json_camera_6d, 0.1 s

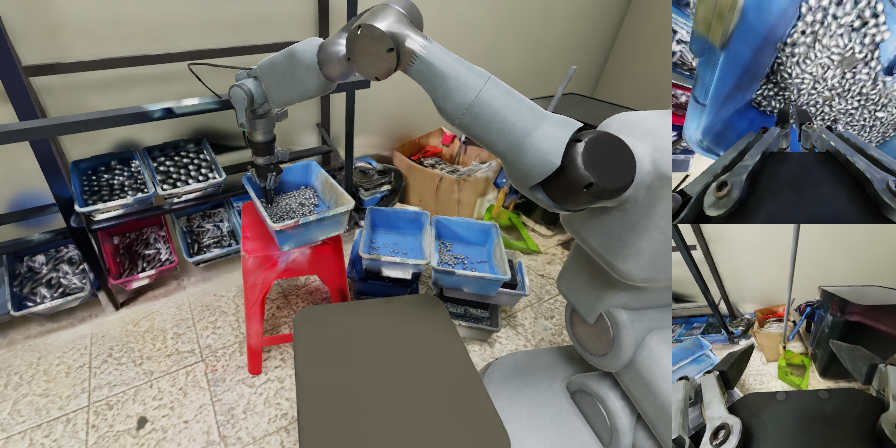R 821 -200 1056, -41 -28 87, 91 -25 34, 101. L -178 -57 989, 0 81 59, 88 28 -38, 7. Camera 984, 0 -81 -59
{"right": {"position": [0.821, -0.200, 1.056], "rotation": [-0.124, -0.924, -0.361, 0.905, -0.254, 0.340], "gripper": 0.101}, "left": {"position": [-0.178, -0.057, 0.989], "rotation": [0.474, -0.519, 0.711, 0.881, 0.280, -0.382], "gripper": 0.007}}

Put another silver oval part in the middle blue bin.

{"right": {"position": [0.821, -0.200, 1.056], "rotation": [-0.124, -0.924, -0.361, 0.905, -0.254, 0.340], "gripper": 0.101}, "left": {"position": [-0.174, -0.086, 0.970], "rotation": [0.474, -0.516, 0.713, 0.880, 0.280, -0.382], "gripper": 0.000}}
